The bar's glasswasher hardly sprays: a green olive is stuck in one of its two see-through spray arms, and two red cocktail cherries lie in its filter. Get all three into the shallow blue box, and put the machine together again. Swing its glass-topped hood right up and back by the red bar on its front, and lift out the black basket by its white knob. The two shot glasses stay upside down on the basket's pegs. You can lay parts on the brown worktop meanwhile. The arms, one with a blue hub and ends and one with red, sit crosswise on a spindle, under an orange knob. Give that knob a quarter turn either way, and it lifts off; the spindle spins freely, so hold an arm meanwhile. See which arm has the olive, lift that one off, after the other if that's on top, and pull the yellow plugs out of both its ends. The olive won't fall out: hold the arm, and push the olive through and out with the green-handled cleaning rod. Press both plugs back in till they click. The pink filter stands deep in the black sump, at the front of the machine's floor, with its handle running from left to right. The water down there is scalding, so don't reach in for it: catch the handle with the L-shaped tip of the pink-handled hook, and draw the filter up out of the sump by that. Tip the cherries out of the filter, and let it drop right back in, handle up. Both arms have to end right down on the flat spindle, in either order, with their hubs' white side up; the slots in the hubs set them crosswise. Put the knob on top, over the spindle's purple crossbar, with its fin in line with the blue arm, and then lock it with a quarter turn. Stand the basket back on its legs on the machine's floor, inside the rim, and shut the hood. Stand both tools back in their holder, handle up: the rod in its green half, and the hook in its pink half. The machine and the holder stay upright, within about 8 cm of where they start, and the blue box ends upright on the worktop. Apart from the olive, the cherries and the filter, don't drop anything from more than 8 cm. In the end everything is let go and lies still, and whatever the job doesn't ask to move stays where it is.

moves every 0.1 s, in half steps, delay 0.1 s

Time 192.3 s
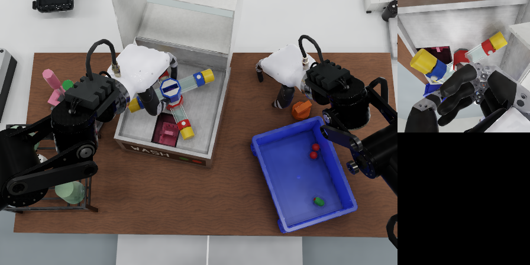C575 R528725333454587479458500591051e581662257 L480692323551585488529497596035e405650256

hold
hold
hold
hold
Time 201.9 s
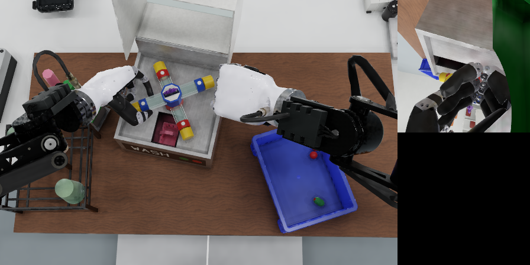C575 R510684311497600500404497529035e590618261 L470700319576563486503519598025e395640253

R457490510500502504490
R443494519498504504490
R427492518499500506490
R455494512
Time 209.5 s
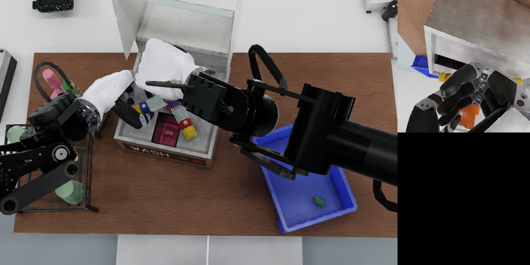C575 R479687321485599497409487539052e563627272 L470700318577563494492519598025e397629257

R509500509498468502500
R507500507498466504500
R509504507498468502500 Le507482507
R507508505500476500500 Le507478509
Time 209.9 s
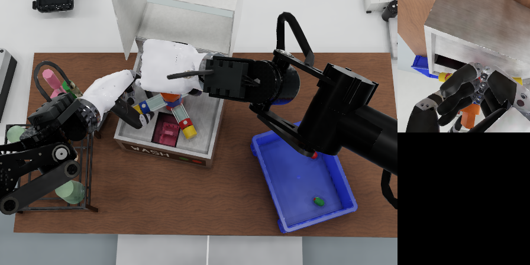C575 R480687322484598492402485514052e565627272 L470700318577563494492519598025e397629258

R500508504500482500500
R500504502498490500500
hold
hold
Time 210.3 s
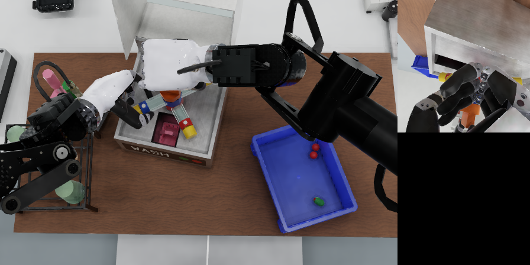C575 R480687322485598490401485504052e563628272 L470700318577563494492519598025e398626258

hold
hold
R500512498500498500496
R500518498
R502520500
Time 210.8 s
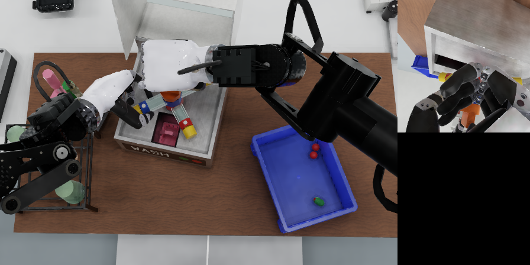C575 R480689322485598490401485503052e562628272 L470700318577563494492519598025e398626259

R500510502
R500510500 Le507486507
R500510500 Le509482507
R500512500502498500500
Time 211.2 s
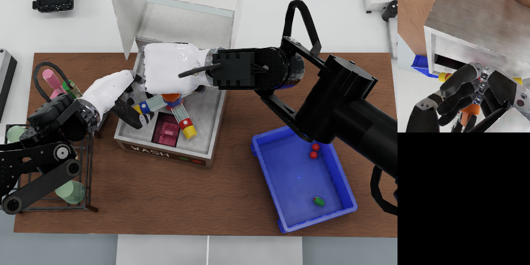C575 R480691322485598489401485503052e562630272 L470700318577563494492519598025e398625259

R500508500
R502504500500500498460e494492501
R502502500500500498460e494490501
R500498504502500500468
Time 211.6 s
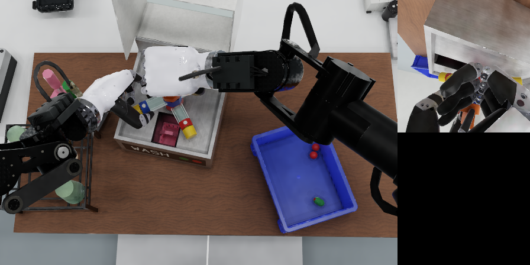C575 R480693322485598489401485502036e561630272 L470700318577563494492519598025e399624259

R500498504500500500468
R500498502500500500468
R500500502502512500490 L502500498500498500490
R500500502502524500490
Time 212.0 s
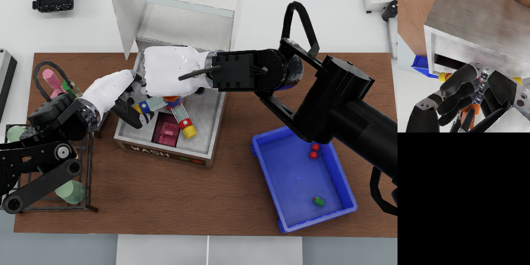C575 R480693322485598490401486503036e561629272 L470700318577563494492519598025e399624260

R502500502500530500490 L502500498500496500490
R502498500500532500490 Le509486507
R502498500500534500490 L502500498500496500490e511484509
R502498500500534500490
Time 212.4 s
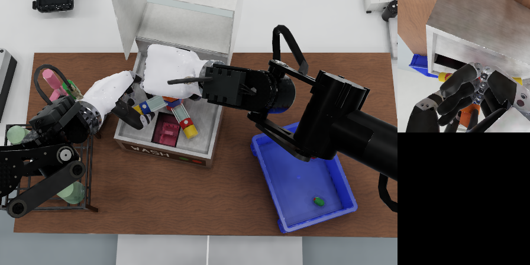C575 R480693322484598493404486525036e564629272 L471700318578563496489519598025e400623260

R502498500500536500490 L502500498500496500490
R500500500502536500490 L502500498500494500490
R500500500502536500490
R500498500500536500490 L502500498500496500490e509488507
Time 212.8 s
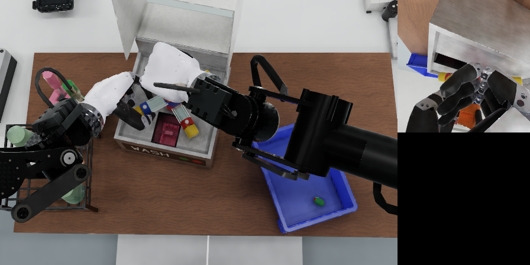C575 R480693322482598498414486550036e563630272 L471700318577563499486519597025e401622261

R500498500500534500490 L502500498500494500490e511486507
R500498500502532500490
R500498500502530500490 L502500498500496500490
R500498500500528500490
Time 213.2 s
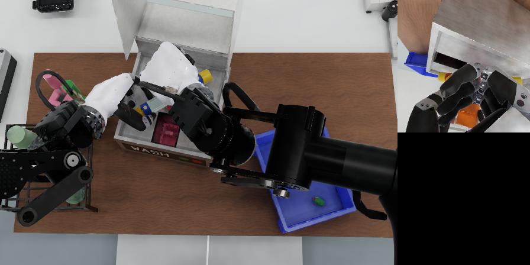C575 R480693322482598503430485569036e559634272 L471700317577563501483519597025e402620262

R500498502500516500490
Le504492504
Le504492504
hold
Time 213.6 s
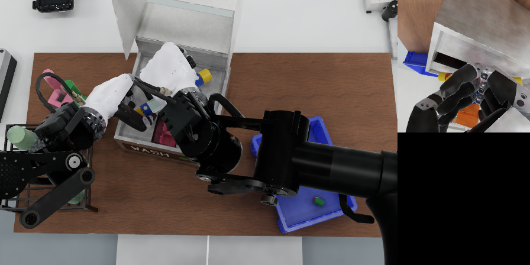C575 R480693322482598504436485576036e555636272 L471700317578563502482519597025e402620262

hold
hold
R502500502500500500526 L500500498500500502522
R502500502500500500526 L500500498500500502522
R502498502500500500521 L500500498500500500515
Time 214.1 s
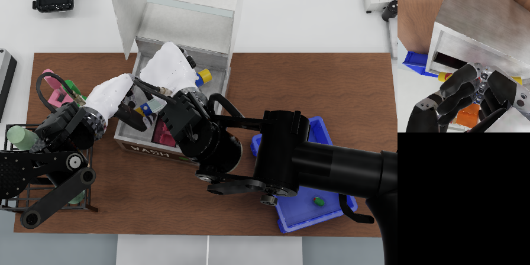C575 R480693322482598504437485576043e555636272 L472699317577563502482519597030e403619262

R502500500500500500506 L492502503500498500505
L492504503
L490506503
L488506503
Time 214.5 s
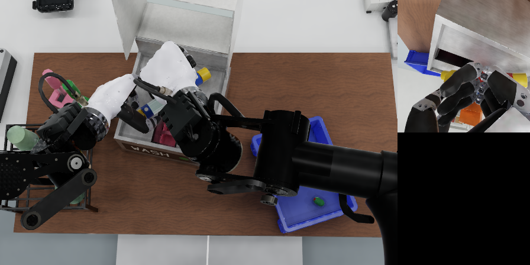C575 R480692322482598505437485576052e556636272 L473699317578563501484519597037e403619262

R500476496 L476480500500498504500
R499450492 L463454495503500506500
R500448480504496502500 L449442490509504507500
R507464465506492501500 L440446485513508509500
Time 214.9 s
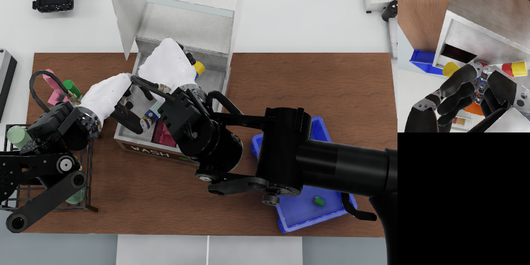C575 R480687320482598504436485575052e556631272 L470693315577564500486517598037e400615259

R512478473508496499500e478354480 L451462488511506507500
R533472485518490498500e508406479 L446470485511506509500
R542480472516482503500 L435476474513510511500e463468443
R545490468510482503500 L434476476513510511500
